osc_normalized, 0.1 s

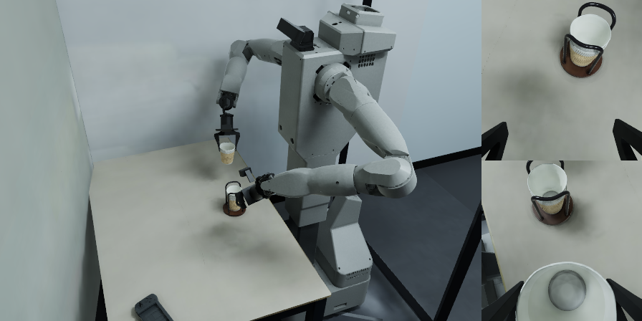R 364 -129 214, 17 54 -83, 94 -33 -2, 70. L 402 209 193, 17 -64 -75, -97 -26 1, 89. Camera 909 1486 1315, -29 -77 -56, -94 35 0

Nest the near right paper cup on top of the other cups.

[-0.011, 0.053, 0.005, 0.015, 0.007, 0.026, -0.51, 0.001, 0.023, 0.000, 0.000, -0.001, 0.006, -0.99]
